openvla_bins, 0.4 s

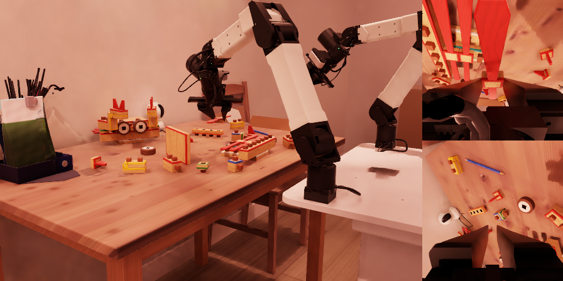R 349 -209 1532, -62 63 47, 36 76 -54, 11. L 26 -73 1316, 19 66 73, -95 -7 30, 31. Camera 334, 0 -98 -21

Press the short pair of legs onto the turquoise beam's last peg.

128 128 128 128 128 128 27 146 143 147 133 154 131 53
